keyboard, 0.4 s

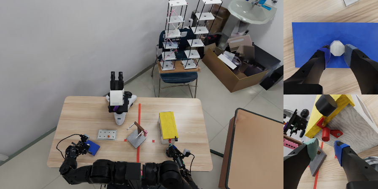R 212 1191 322, -28 18 94, 69 72 6, 25. L -392 1281 343, 21 88 42, 89 0 -45, 20. Camera 1325, 1 85 52, 100 -1 0

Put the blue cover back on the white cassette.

L> r6 w1 x12
